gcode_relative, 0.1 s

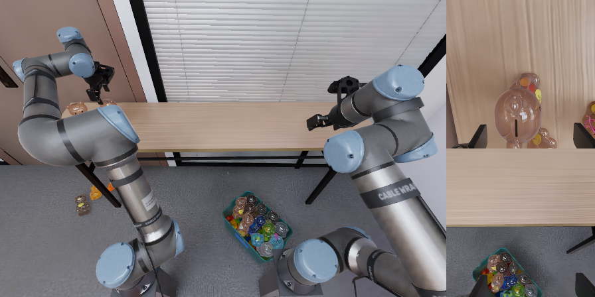R 371 -371 1072, 48 1 -88, 1 -100 0, 88. L 711 554 956, 14 7 -99, -99 7 -14, 87. Camera -127 -4 1559, 64 -3 -77, -2 -100 2

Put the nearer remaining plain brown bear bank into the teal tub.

G4 P0
